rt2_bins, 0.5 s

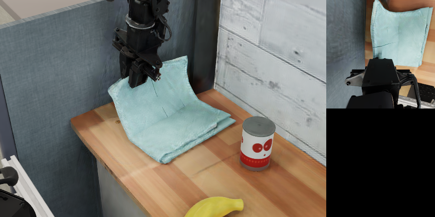R 272 192 82, -1 20 -98, 14 -97 -20, 9. Camera -28 -341 442, 45 69 -56, 84 -55 0

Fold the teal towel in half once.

0 133 80 124 174 134 127 255
